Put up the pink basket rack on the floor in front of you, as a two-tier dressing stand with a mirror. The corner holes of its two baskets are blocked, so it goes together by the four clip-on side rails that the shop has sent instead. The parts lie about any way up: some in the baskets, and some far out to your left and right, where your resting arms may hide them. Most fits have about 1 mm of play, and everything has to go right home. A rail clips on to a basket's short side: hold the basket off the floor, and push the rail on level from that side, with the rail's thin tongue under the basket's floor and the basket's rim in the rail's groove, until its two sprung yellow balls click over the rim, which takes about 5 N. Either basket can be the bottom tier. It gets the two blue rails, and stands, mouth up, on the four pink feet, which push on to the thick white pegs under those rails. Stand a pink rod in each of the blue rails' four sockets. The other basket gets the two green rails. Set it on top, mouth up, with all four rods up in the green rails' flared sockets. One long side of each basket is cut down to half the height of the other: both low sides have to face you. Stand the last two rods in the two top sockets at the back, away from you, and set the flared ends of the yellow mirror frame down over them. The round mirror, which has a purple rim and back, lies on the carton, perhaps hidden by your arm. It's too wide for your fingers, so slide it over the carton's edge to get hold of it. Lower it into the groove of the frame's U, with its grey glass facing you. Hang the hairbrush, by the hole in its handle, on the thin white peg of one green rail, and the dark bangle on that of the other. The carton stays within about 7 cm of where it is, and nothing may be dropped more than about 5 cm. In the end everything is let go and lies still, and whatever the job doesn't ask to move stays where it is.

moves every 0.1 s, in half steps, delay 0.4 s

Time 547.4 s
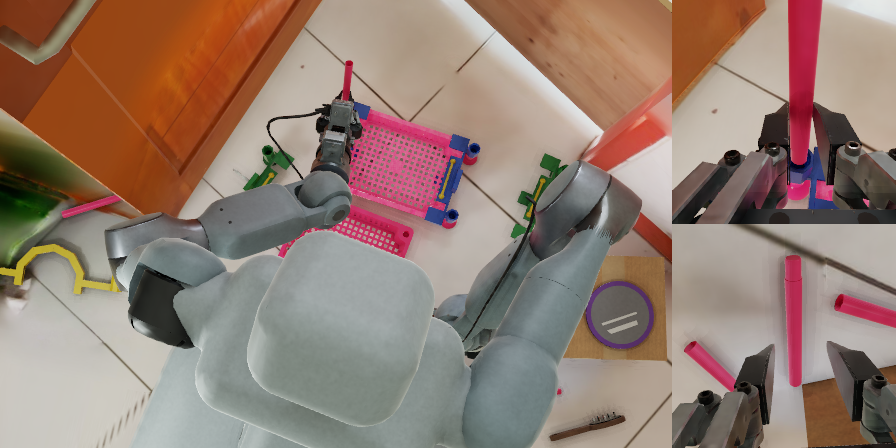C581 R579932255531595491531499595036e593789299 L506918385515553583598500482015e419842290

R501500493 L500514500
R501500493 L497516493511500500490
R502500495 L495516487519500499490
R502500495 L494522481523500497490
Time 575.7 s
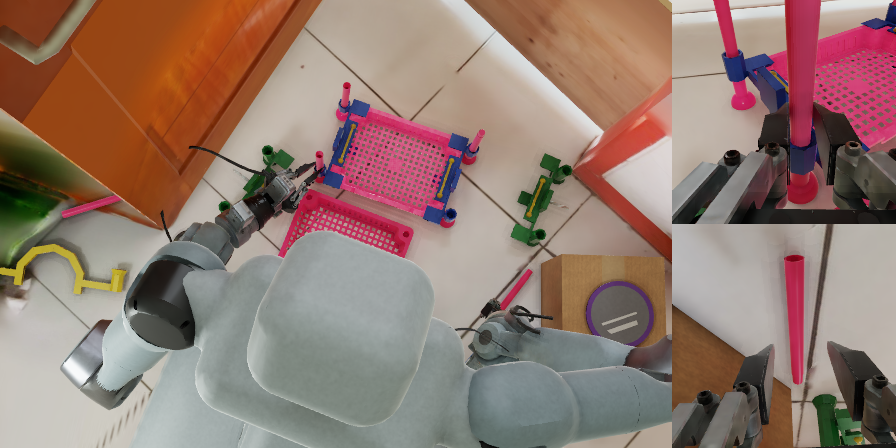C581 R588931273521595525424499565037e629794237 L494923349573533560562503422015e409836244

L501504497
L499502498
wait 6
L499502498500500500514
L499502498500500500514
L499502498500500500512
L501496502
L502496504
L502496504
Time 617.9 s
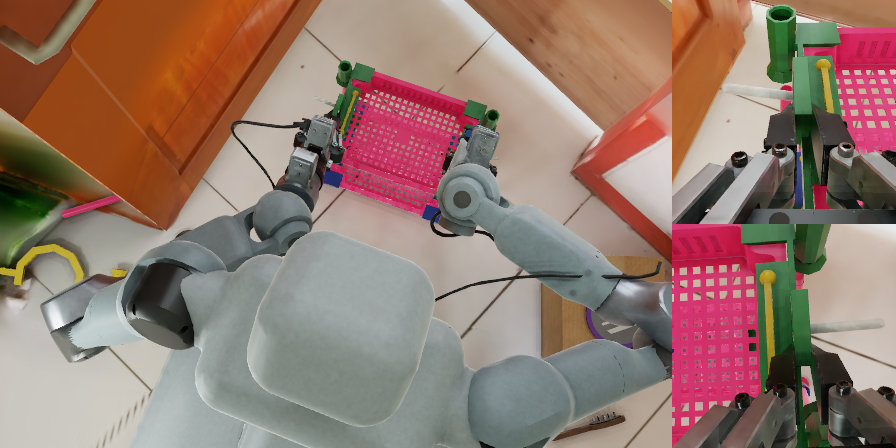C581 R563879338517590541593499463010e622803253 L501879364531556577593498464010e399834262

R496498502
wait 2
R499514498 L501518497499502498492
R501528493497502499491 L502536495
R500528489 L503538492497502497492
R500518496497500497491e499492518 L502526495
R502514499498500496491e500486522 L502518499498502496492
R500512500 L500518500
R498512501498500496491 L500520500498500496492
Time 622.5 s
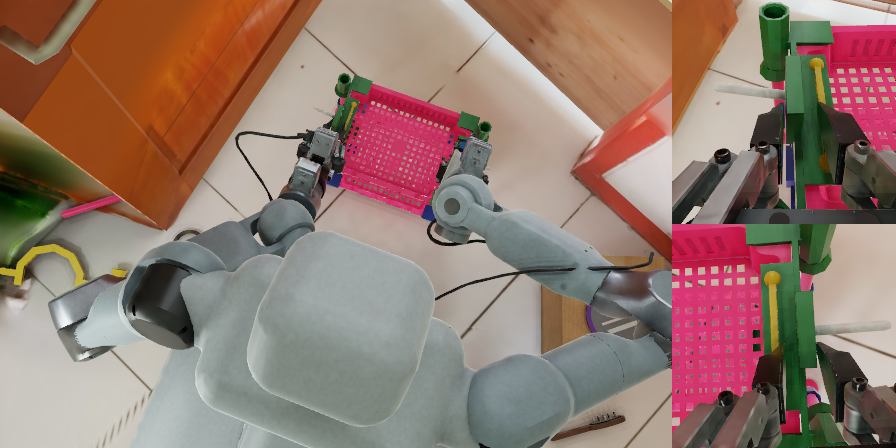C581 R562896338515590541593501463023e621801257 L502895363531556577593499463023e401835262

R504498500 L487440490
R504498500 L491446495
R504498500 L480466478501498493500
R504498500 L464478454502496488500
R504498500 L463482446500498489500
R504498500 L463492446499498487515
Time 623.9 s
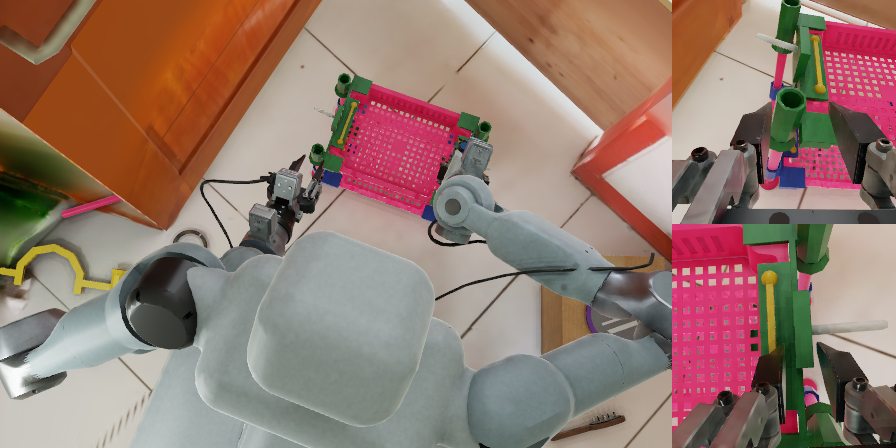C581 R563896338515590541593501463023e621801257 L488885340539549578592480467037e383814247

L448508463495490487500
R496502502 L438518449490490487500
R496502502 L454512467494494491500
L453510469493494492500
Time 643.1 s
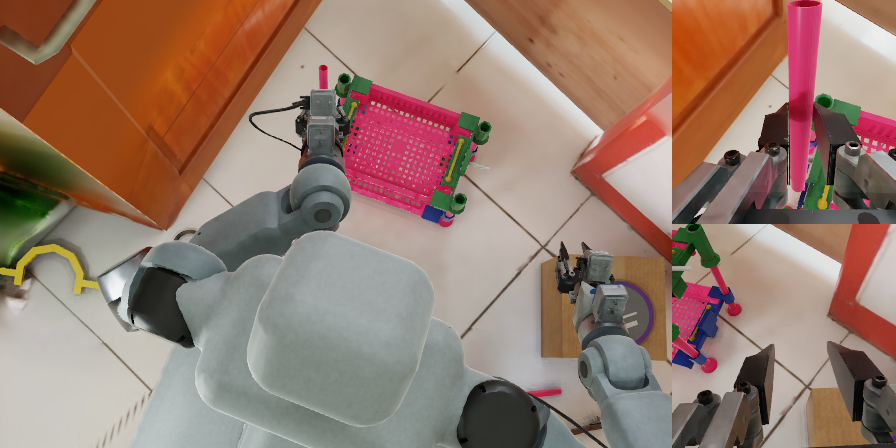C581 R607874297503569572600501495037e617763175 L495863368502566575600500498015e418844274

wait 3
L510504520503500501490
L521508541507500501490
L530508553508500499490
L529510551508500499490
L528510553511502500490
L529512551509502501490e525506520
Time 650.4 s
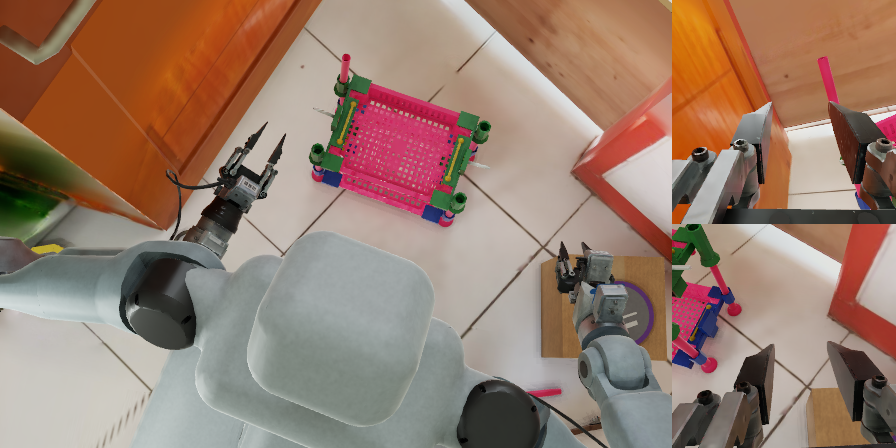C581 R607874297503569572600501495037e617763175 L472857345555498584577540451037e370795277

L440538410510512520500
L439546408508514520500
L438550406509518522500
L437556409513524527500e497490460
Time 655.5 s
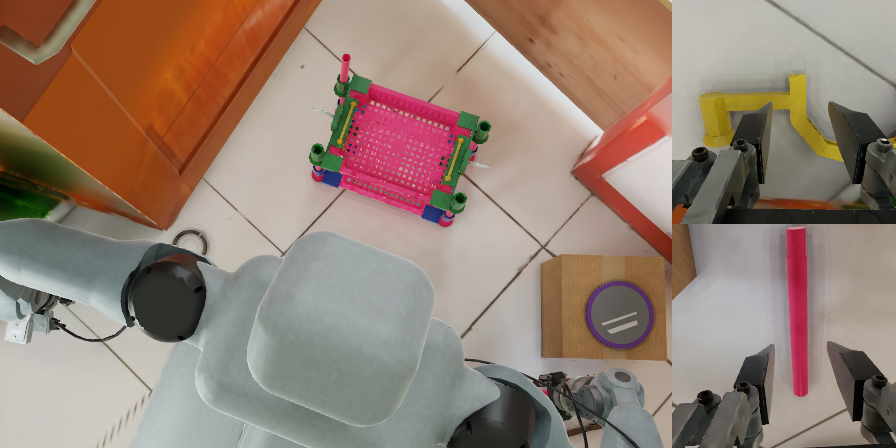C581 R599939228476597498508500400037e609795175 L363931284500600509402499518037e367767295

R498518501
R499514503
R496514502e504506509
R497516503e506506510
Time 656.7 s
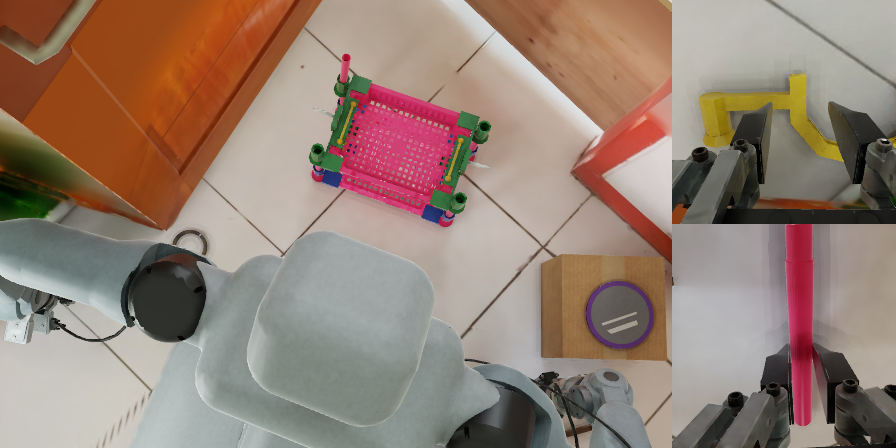C581 R598946228476597498508500400015e608799177 L363931284500600509402499518037e367767295

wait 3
R496464502499498498490
R493428505
R467412526504488490490
R441416541505482481490
R415418561508476482490
R418420574510472483490
R421422582511472485490
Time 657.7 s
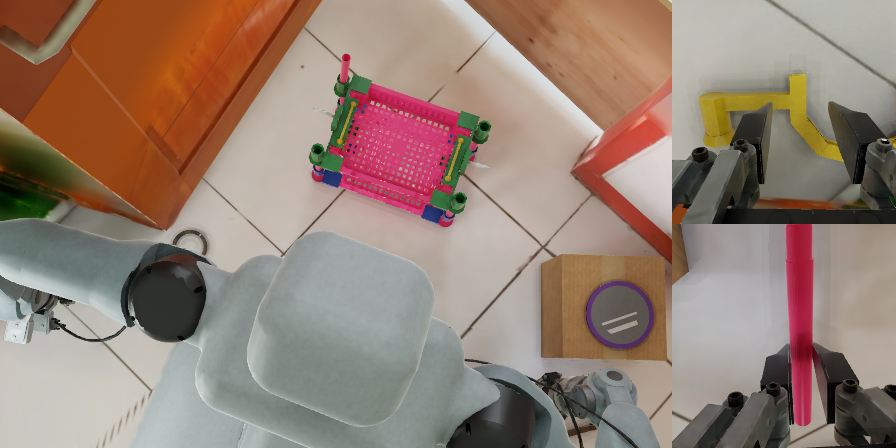C581 R598936229482598497510499401015e611793176 L363931284500600509402499518037e367767295

R425426587512472487490
R433428596514470488490
R439430598517470489490
R446432602519470492490
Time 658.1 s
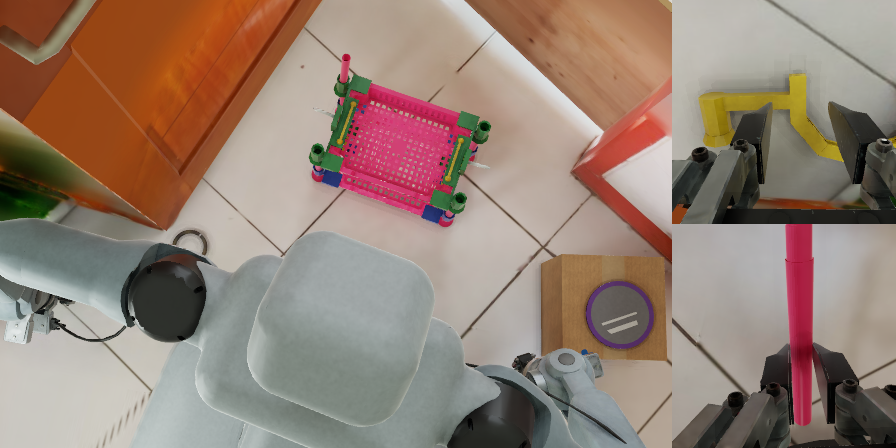C581 R584921240497600499528500404015e613789177 L363931284500600509402499518037e367767295

R451432602517468495490
R465444590516474498490
R473454576515480500490
R481462566512482497490
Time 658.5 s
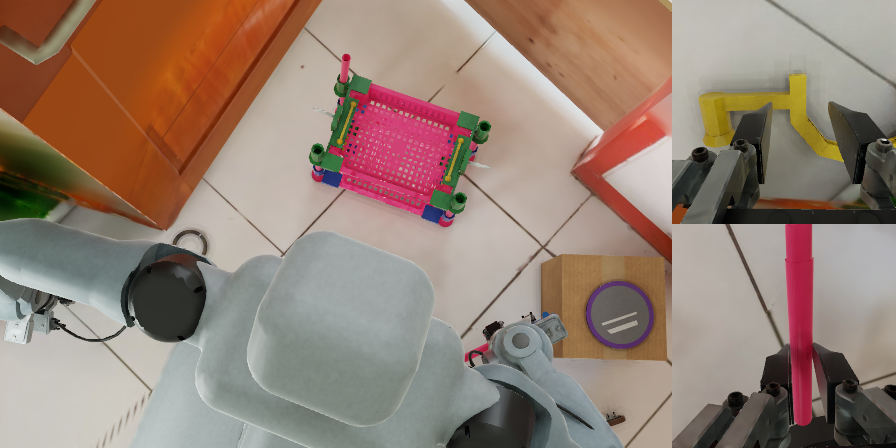C581 R573907258505599509548506413015e611797179 L363931284500600509402499518037e367767295

R485472549510486498490
R486474551511488500490
R487470559511484500490
R486462571513484499490
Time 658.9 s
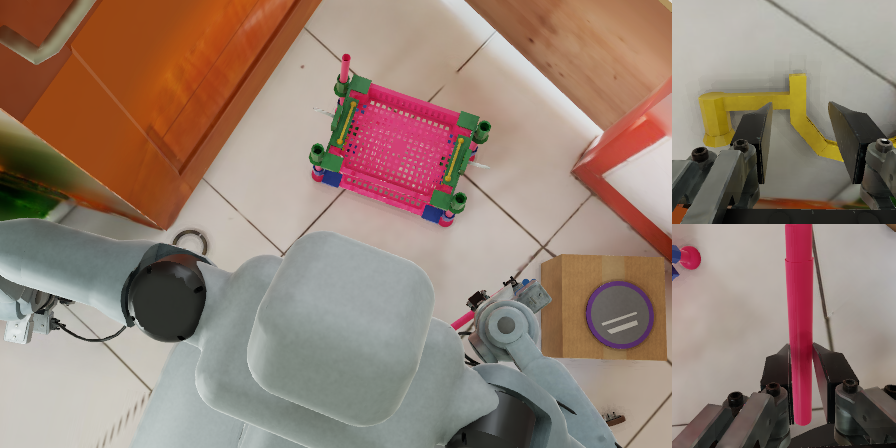C581 R567898273505598519562512422015e611804184 L363931284500600509402499518037e367767295

R490472549509490501490
R490474549511490500490e508510525
R493470561513488499490e508512531
R490464571515488500490
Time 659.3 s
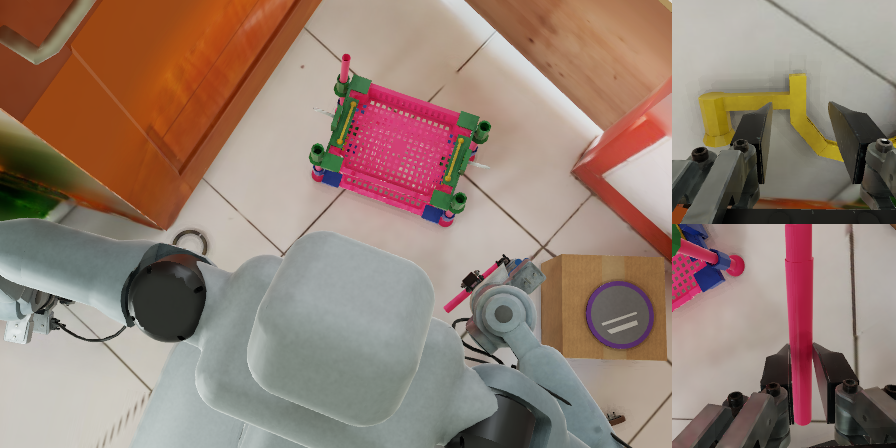C581 R565892284503596527569517430015e610808188 L363931284500600509402499518037e367767295

R492476551511492500490
R494478550510494498490
R497474562514494497490
R497468572516494496490
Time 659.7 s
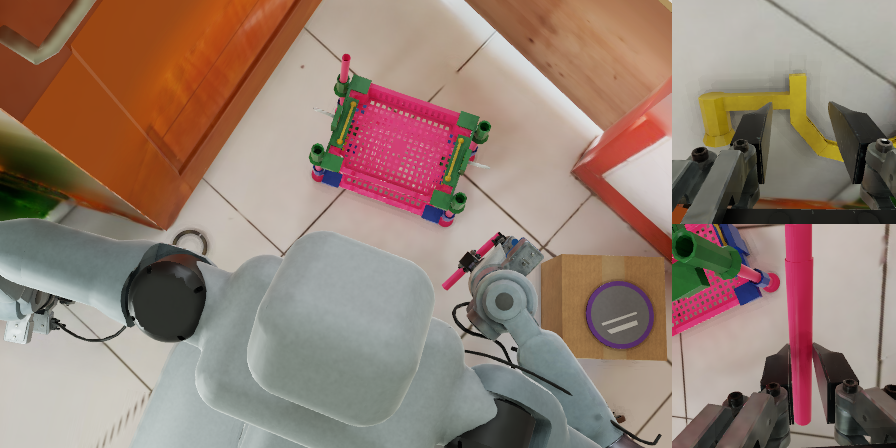C581 R563886296500594535575524438015e611813194 L363931284500600509402499518037e367767295

R496480549511494495490
R500480552512496493490
R501478560514498492490e495524541
R502474573516498491490e494528548
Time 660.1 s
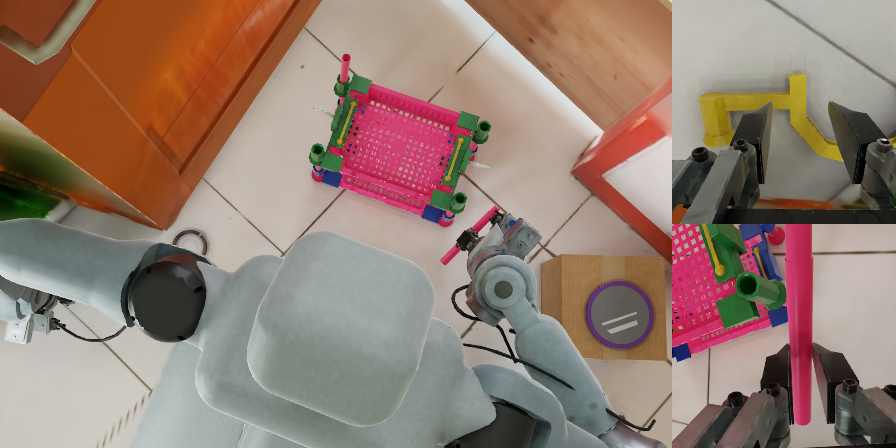C581 R562881306500591542577527443015e610817198 L363931284500600509402499518037e367767295

R501482551510498492490
R503484550509500490490
R509482563513500484490
R508478572515500483490
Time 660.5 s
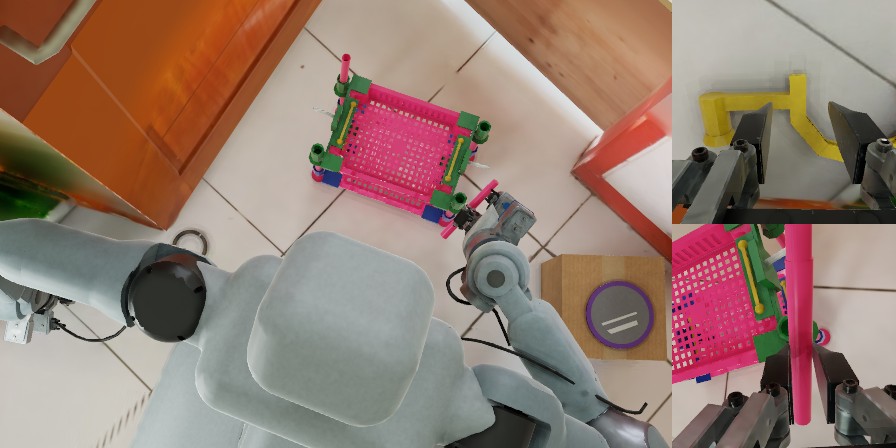C581 R562877318504586551580528447015e608822205 L363931284500600509402499518037e367767295

R502486549509500490490
R510490550507502484490
R519490557505502476490
R513490557506500478490
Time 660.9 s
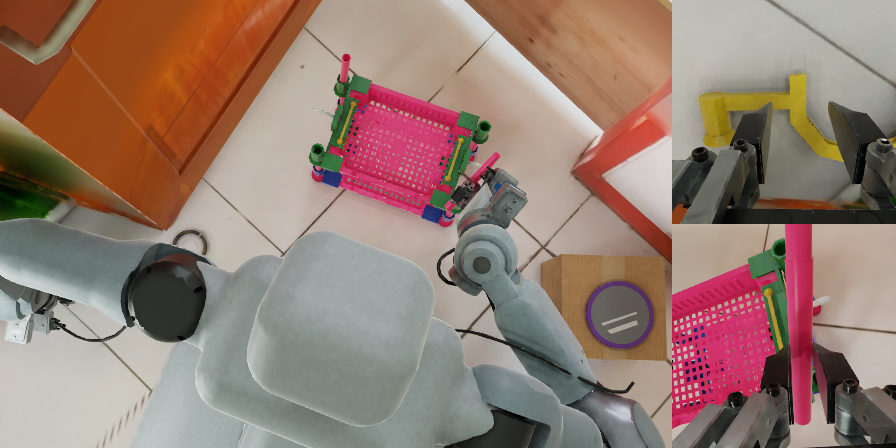C581 R563873330512581558582524449015e605828214 L363931284500600509402499518037e367767295

R510494541505500485490
R510498530502500488490
R512498530501500487490
R511498528501500487490
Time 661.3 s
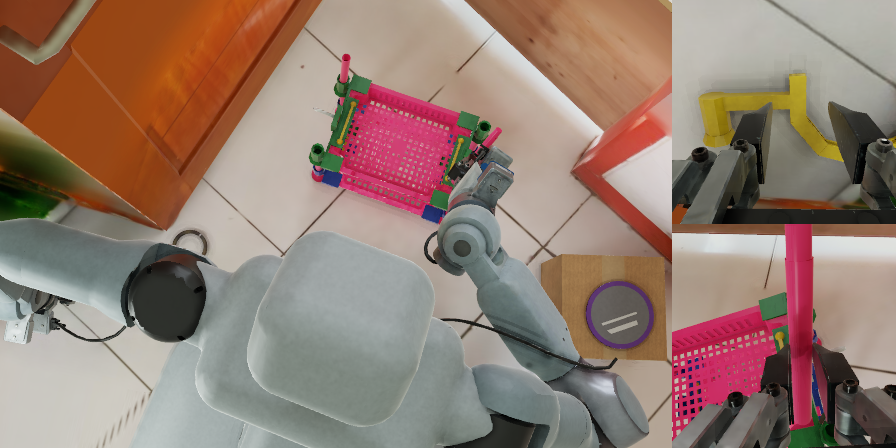C581 R566871340523576561585516449015e601832223 L363931284500600509402499518037e367767295

R506498521502500488490
R508498519503502490490
R506498515501500493490
R506498515500500494490e504496520
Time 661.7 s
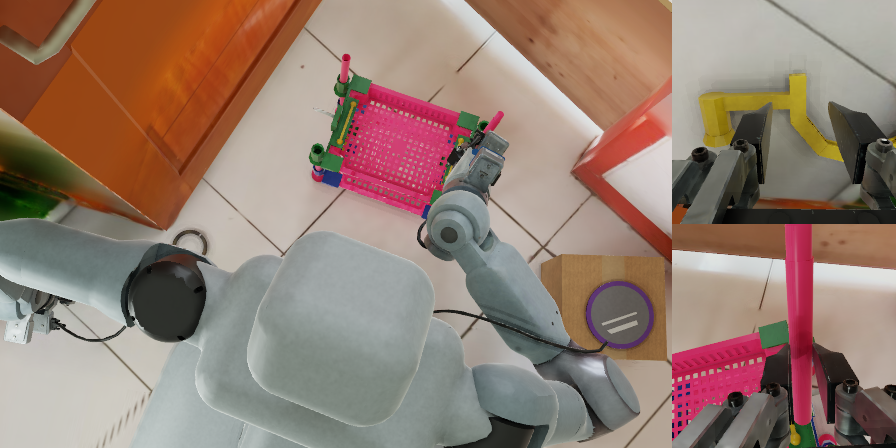C581 R568870346529573562586509449015e599834229 L363931284500600509402499518037e367767295

R507498517501500491490
R505498517501500493490
R504500509
R504498505
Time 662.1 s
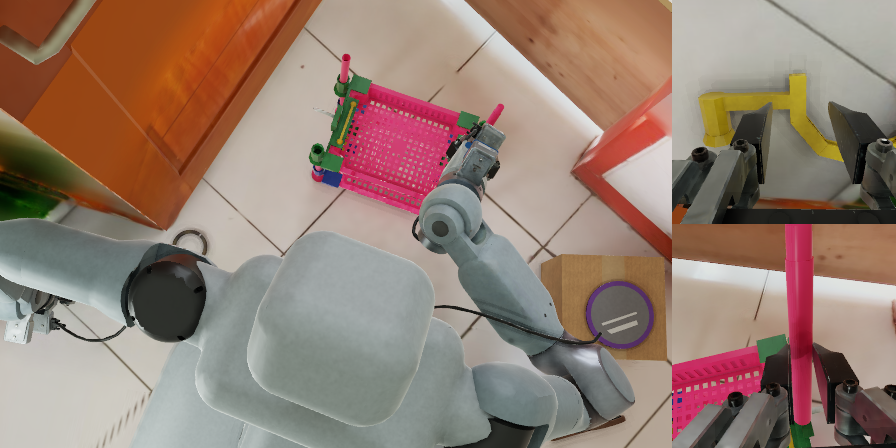C581 R569870349534571562586505449015e598835232 L363931284500600509402499518037e367767295

hold
hold
hold
hold
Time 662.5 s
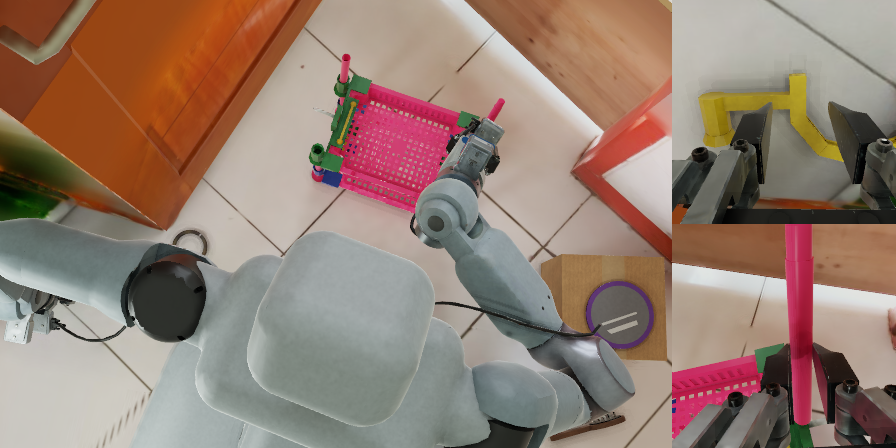C581 R569870350535569563586503449015e598834235 L363931284500600509402499518037e367767295

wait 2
R511500521510500494490
R523502540518500486490
R529512544520500485490
R530512546522500485490
R519514527511500491490e489508494
R508518510e484512492
R503516501
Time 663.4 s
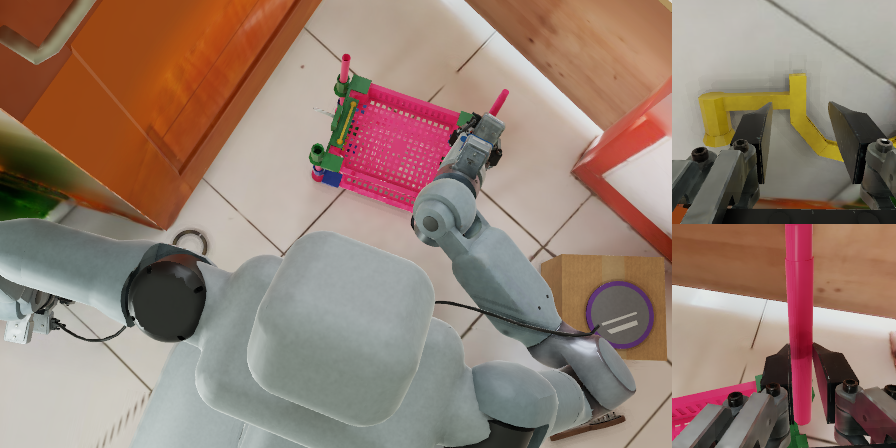C581 R573870358540558571586502449015e598834235 L363931284500600509402499518037e367767295

R504516498
R502516499
R501514502
R502514504
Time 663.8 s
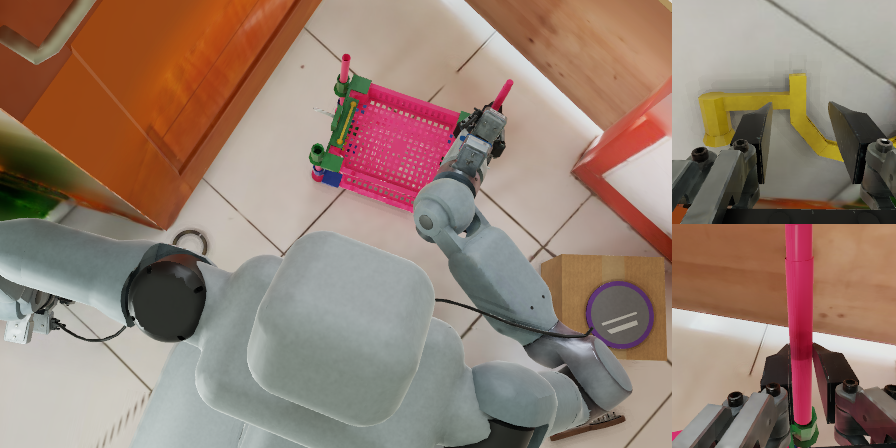C581 R576872362543553573586501449015e597835234 L363931284500600509402499518037e367767295

R500512504e487510495
R501512502502500499490e485510491
R501514497504500498490
R499514492510500494490
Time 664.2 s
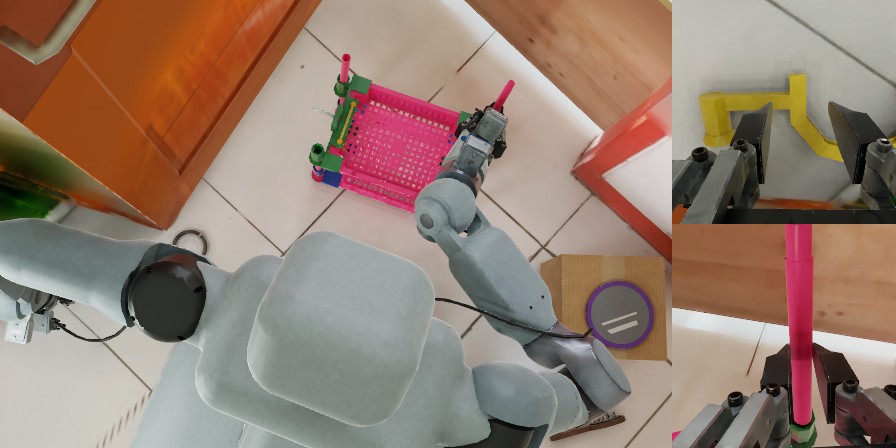C581 R577874362543553573586501449015e597835234 L363931284500600509402499518037e367767295

R494516485515500490490
R489520479517500489490
R488520477521500487490
R488524477519500488490
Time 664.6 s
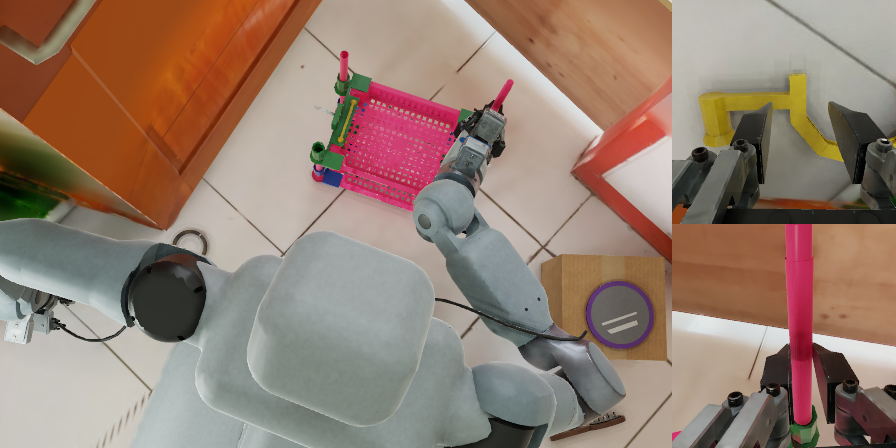C581 R577875363544547576586502449015e595837232 L363931284500600509402499518037e367767295

R490526480515500490490
R493518488509500494490
R496520491503500497490
R498516494504500498490
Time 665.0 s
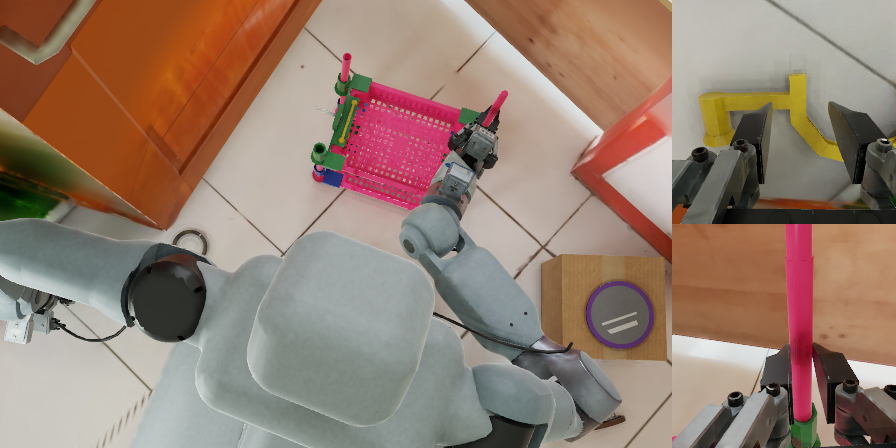C581 R575876360548530582586501449015e594838228 L363931284500600509402499518037e367767295

R498516494
R496514495
R496514495
R496514495
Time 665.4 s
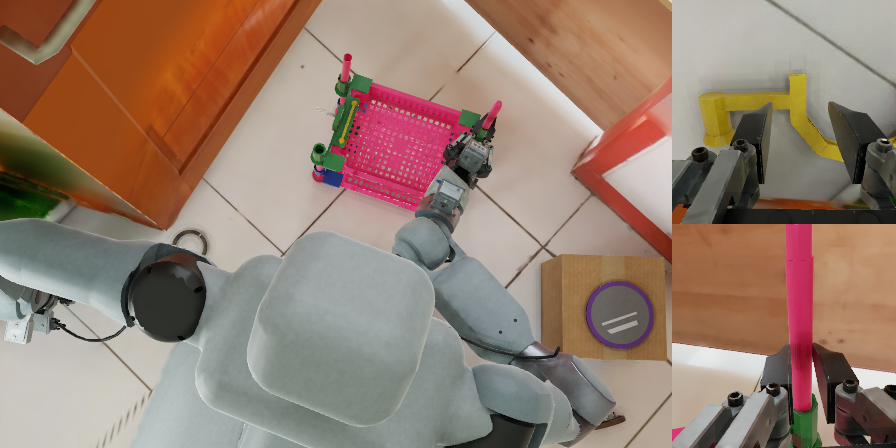C581 R574879359549524584586501449015e592839227 L363931284500600509402499518037e367767295

R498512496
R498512494
R498510494
R498510494
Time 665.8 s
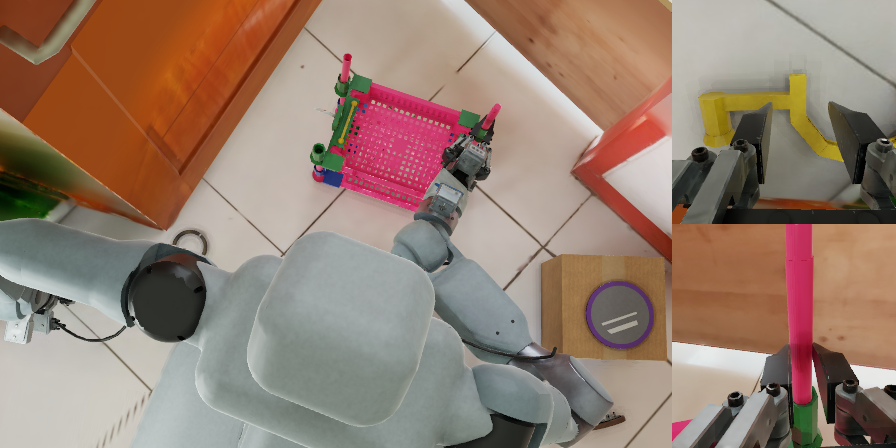C581 R574880358549523584586502449015e591839227 L363931284500600509402499518037e367767295

R498510494
R498510494
R498510494
R498510494
R498510496
R498510496
R498510496
R500510496
R500510496
R501506497
R500500500
R499502498500500500514
R502502499500500500514
R502502499500500500512
R503492503
R502492504
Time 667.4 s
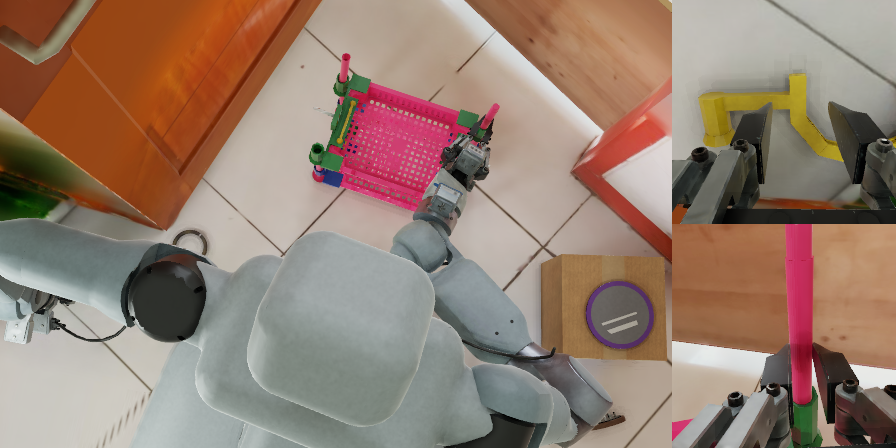C581 R573880358549524584586502449016e591839226 L363931284500600509402499518037e367767295

R502492504
R502492504
R502492504 L501526502502498499500
R502492504 L500546504
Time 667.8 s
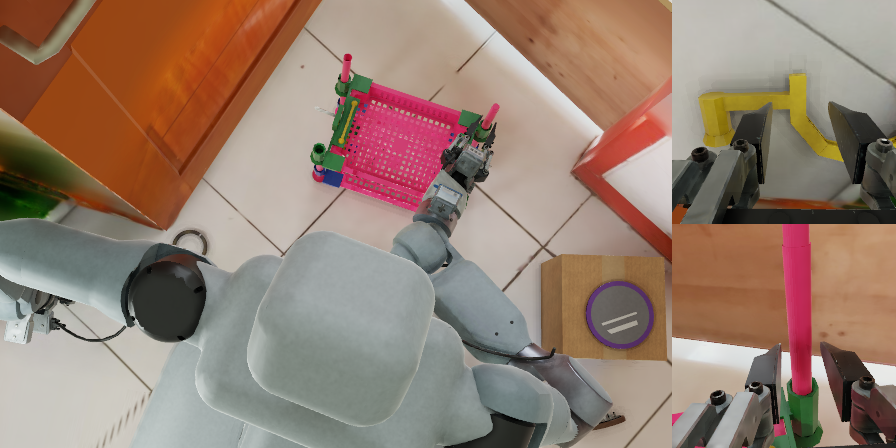C581 R574882358549525584586501449028e591839226 L363931284500600509402499518037e367768292

R502492504 L497548510502496499500
R502494504 L497532519
R501496502 L497524514
R501496502 L499524509
R501496502 L500522504
R501496502 L499518503
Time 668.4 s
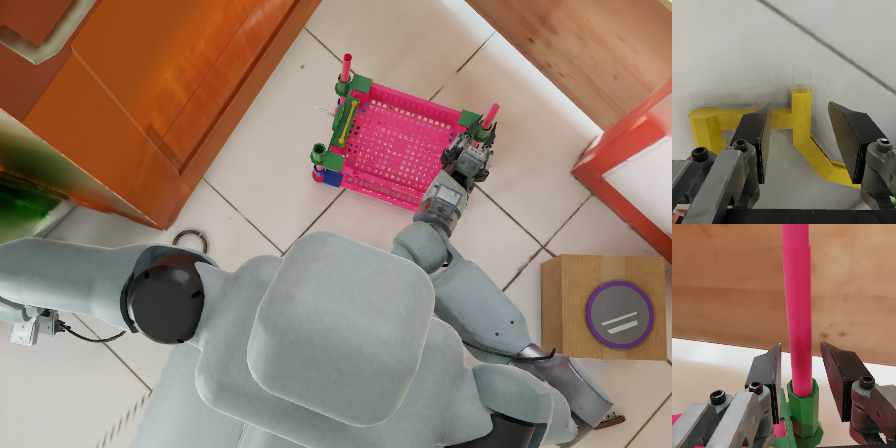C581 R573881358549524584586501450028e591839226 L363940284501600510401499517037e365774283

L499516503
L500514500
L501514502
L500514500
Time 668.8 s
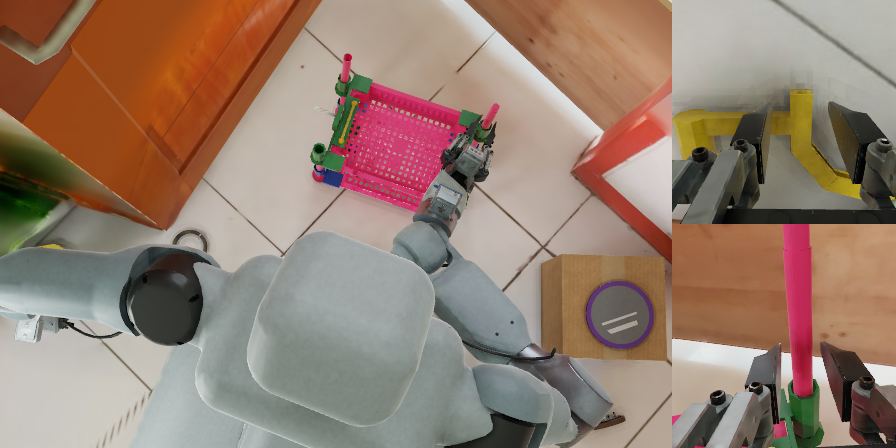C581 R573881358549524584586502450028e591839226 L363944285501599510401499517037e365778279

L501510502
L500504500500498500463
L500502500500498500463
L500500500500500500475
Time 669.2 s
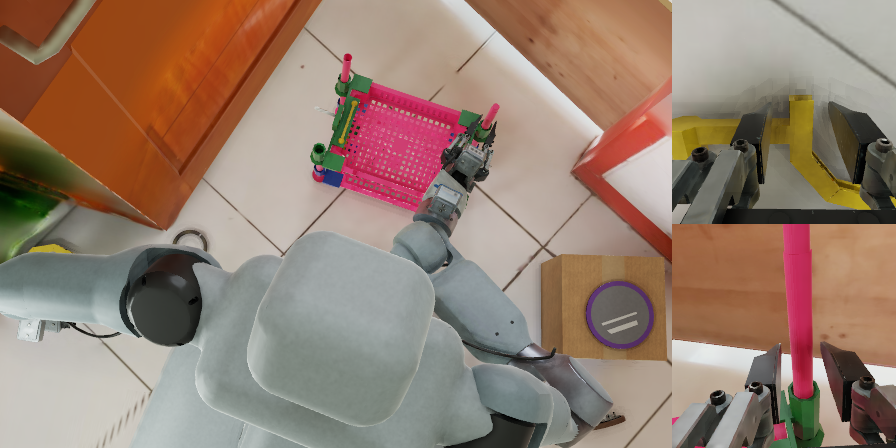C581 R573881358549524584586502450028e591839226 L363947285501599510401499517037e365780277

L500500500500500500486
L500500500500500500486
L500500500500500500486
hold
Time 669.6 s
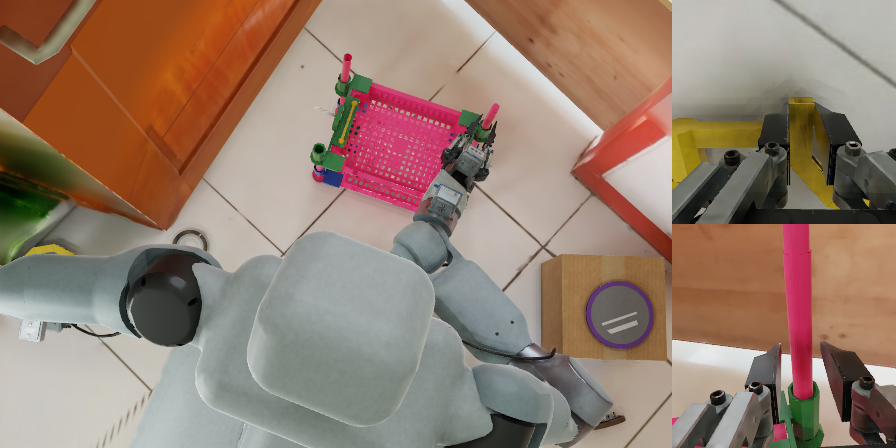C581 R574881358549524584586502450028e590840225 L363947285501599510401499516015e365781276

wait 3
Re477512481
Re455520464
R500508496e445524455
R502510495e441522457
R502508495e438520460
R501510493e437518463
R501510493e436514465
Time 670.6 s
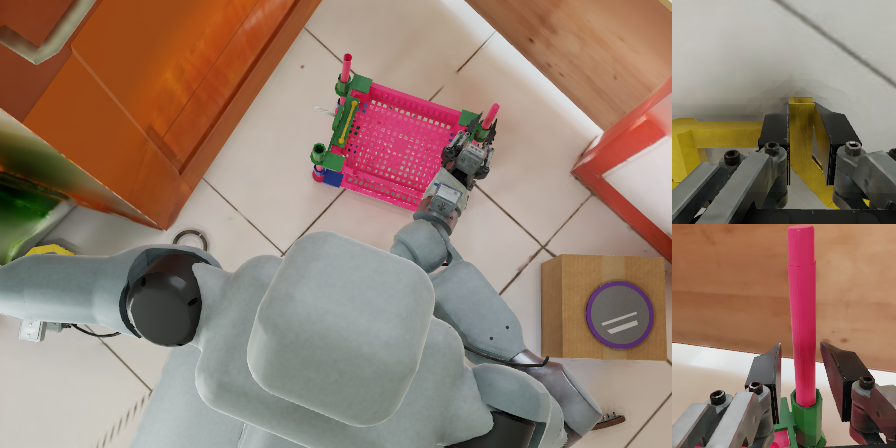C581 R573880359548523584587501450028e584842221 L363947285501599510401499516015e365781276

R501510493e433512469
R502510495
R504510494
R501506497
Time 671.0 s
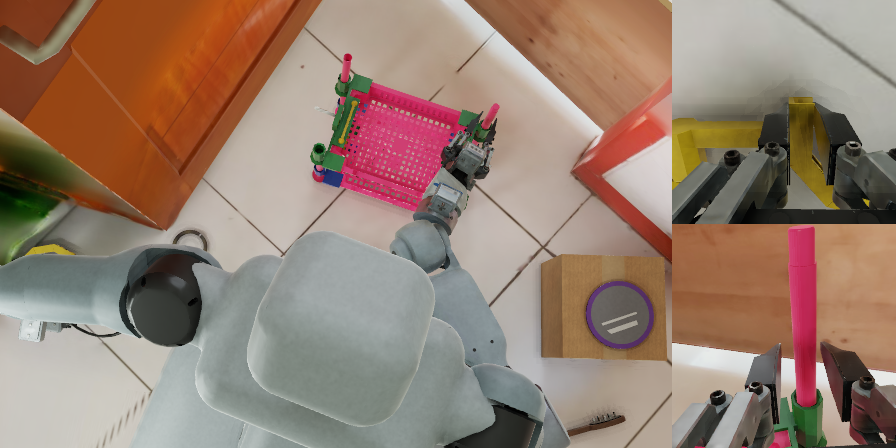C581 R573880359548523584587501450028e573845214 L363947285501599510401499516015e365781276

R497506497
R497506497
R497506497
R497504499
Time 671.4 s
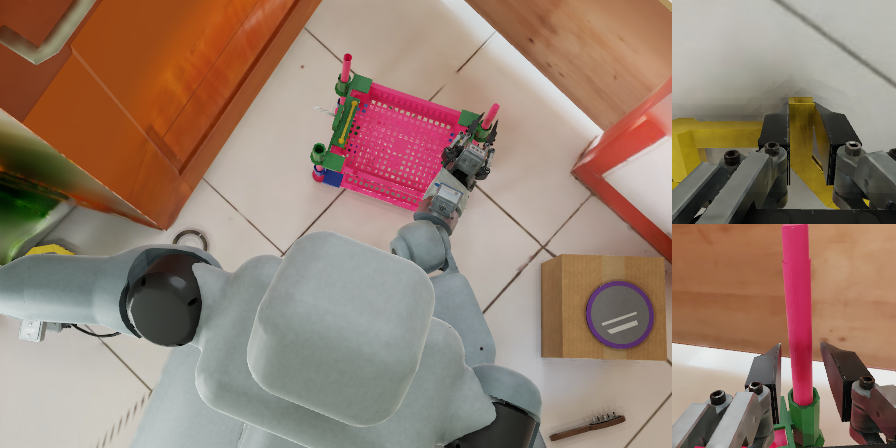C581 R574880359549523584586502449028e567847211 L363947285501599510401499516015e365781276

hold
hold
L504470498501500497490
L506440498
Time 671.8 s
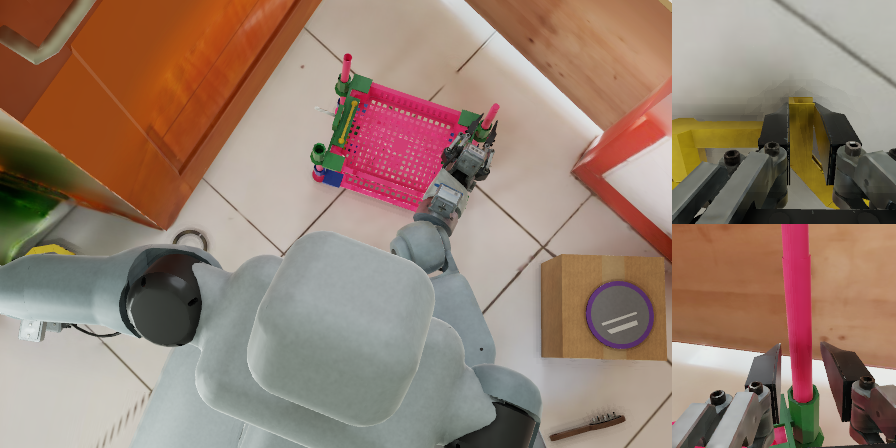C581 R574881358549524584586502449028e567847211 L363947285501599510401499516015e365779278

L507444495499500498490
L527450487501492487490
Re521496509 L542446481504486477490
Re523496510 L532454478501490482490
R502494504 L538458476501490480490
R501496502 L550454480505486474490
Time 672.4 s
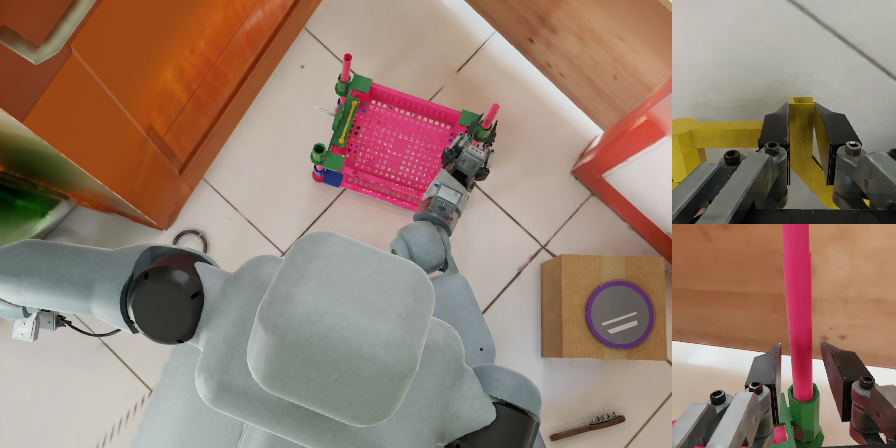C581 R574881358549524584586502449028e568847211 L366936286505599513401504512015e365771286

R503496501 L536466481503490481490
R488490477 L537466479502490480490
R475482454e512490471 L548458485504486472490
R473486459e512490476 L534468482501490480490
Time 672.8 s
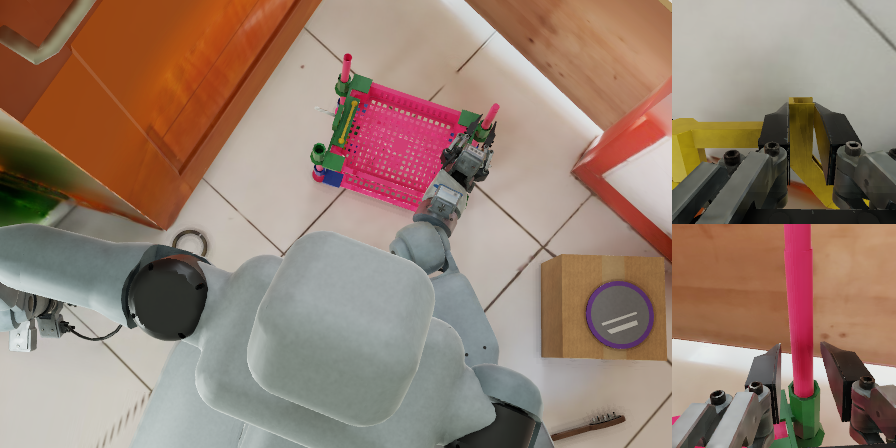C581 R573881358549524584586501450028e570846211 L374927283520596517402520503015e367766292

R485480457497496499500 L533470485501492480490
R496474441494492496500 L546462490504490472490
R498476442494492496500 L536466488504492477490
R511476448491488495506 L530470490502494480490
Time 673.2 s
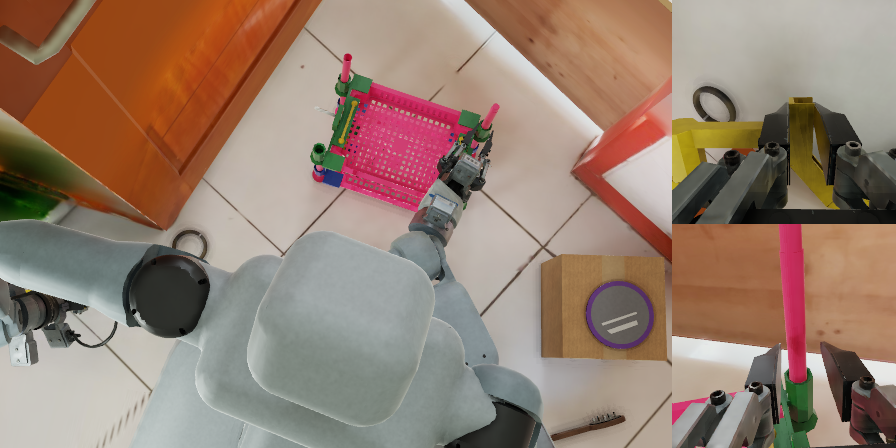C581 R570880352549524584586501449028e572844207 L382920279533592521406535496015e367765293

R525476445485484491506 L538468493502494478490
R537474442485482489500 L539468490501494476490
R531474442485482491500 L542468492502494473490
R531482438482482488500 L543466495504494472490
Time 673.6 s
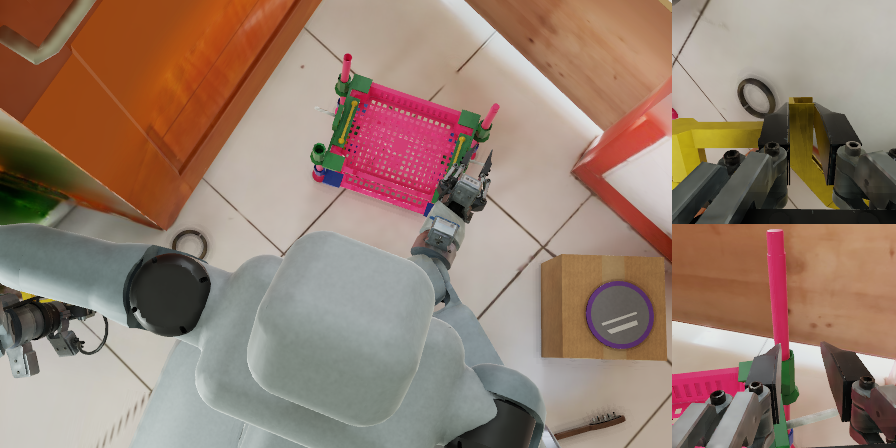C581 R570876341544528585590495456029e580838198 L391912278548584525414551492015e366765290

R524486447485484489500 L539470499504496477490
R523488445485484489500 L539470501503496475490
R523494439482482488500 L547466505501496471490e495510457
R522494448485484489500 L539472506501496476490
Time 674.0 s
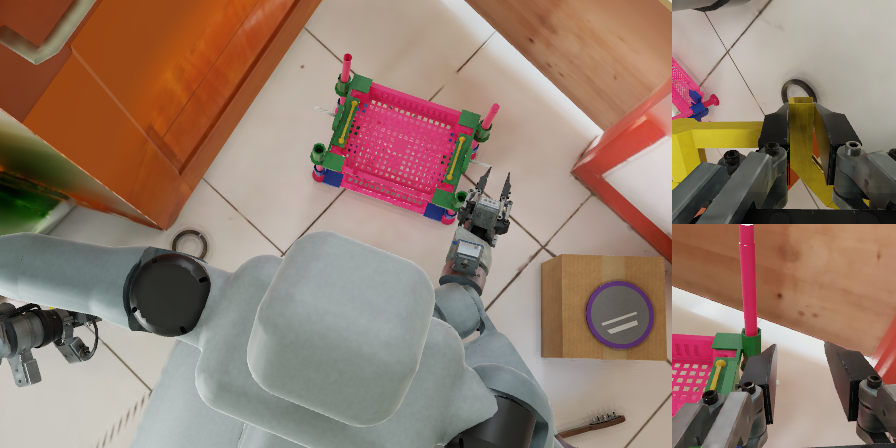C581 R578874328535536586593482469033e595824188 L400905275562573528426567489015e365766284

R520496449485484489500 L539470516501494476490
R521500440481482486500 L549464519501492471490
R518500448482486488500 L544470517501494476490
R516502448483486490500 L542470519499492477490
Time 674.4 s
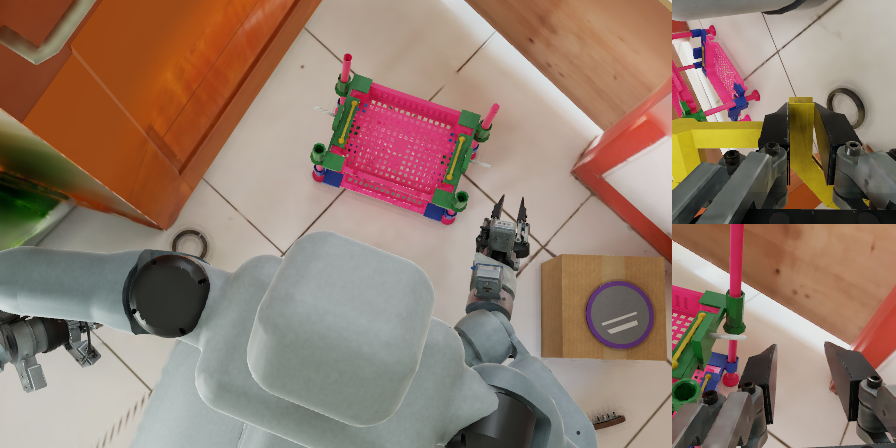C581 R583873315528545585594470485033e610804183 L410898275575559531442580487015e364768277

R517504441482482488500 L549464525498490473490
R516504450485484489500 L544468523497492477490
R513506452485486489500 L544468529497492477490
R514510445482484488500 L550464534496490474490
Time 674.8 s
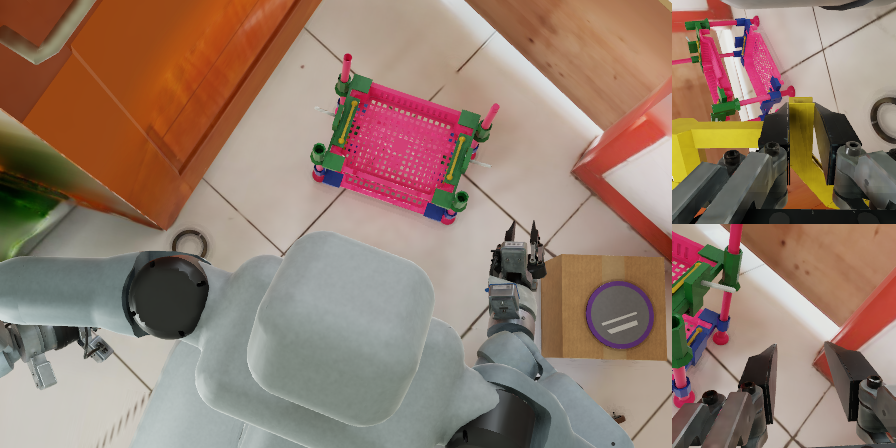C581 R587874305524552582592462498033e619787185 L417892278582547534456588484015e364770273

R514512445482486488500 L548466534497490476490e500512474
R512514445482486488500 L547468535495490476490e500510474
R510516444482484488500 L548464543494490474490
R512516445484484487500 L549464545495490476490
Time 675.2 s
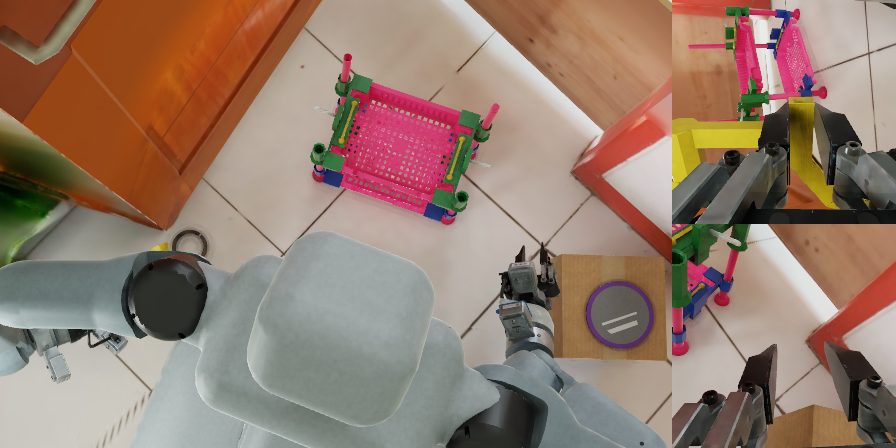C581 R591876293519560577588454514033e626770191 L427885284586533538473594479015e364772270

R511516448484484487500 L549464547495490476490
R512518445482484488500 L551464546495490476490e503514475
R514520445482486488500 L551464551495490476490e503516471
R507514465488492492500 L531476533497494486490
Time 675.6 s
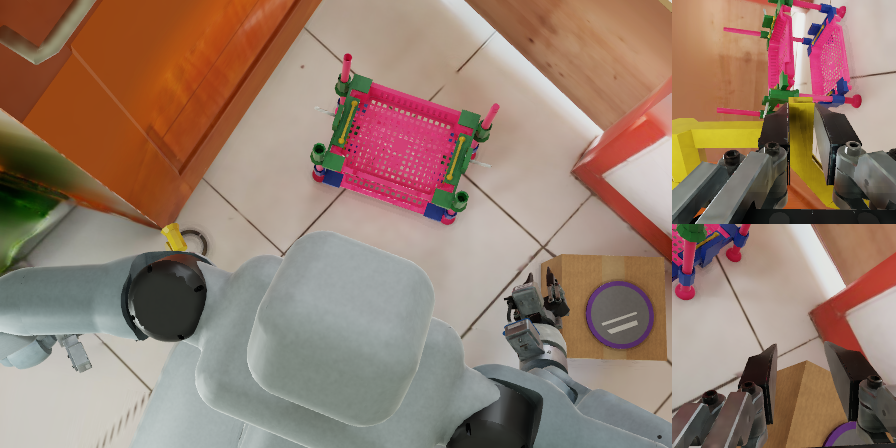C581 R594879282517568571581449529033e630758199 L436879291588521543491596473015e364775266

R506516467491490493500 L531476535497494486490
R507520458487486490500 L541474542492492481490
R512526445482486488500 L553466550493490477490e506524472
R506516463488490492500 L537476532496492484490e506518467
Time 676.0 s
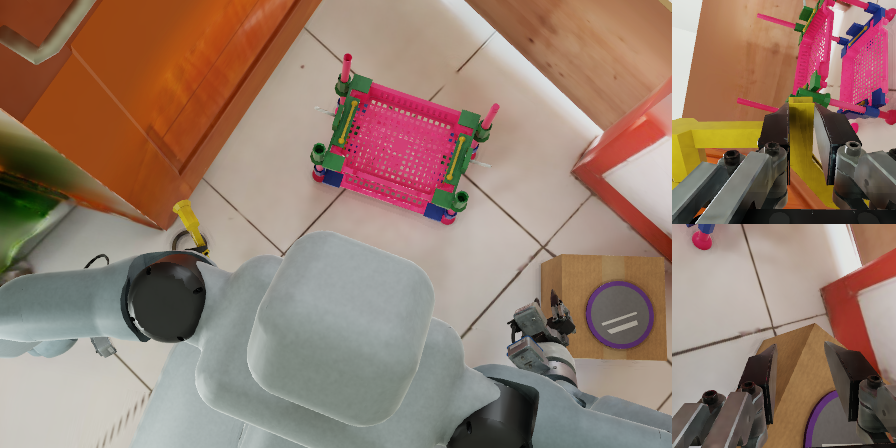C581 R597882273517574565574447542033e631751205 L444872300587510548506595469015e365778263

R505516465490490491500 L535474538497492486490
R506522457487486490500 L541474548493492483490
R509528447483486490500 L552466554494492481490
R509520464488490492500 L536476535497494486490
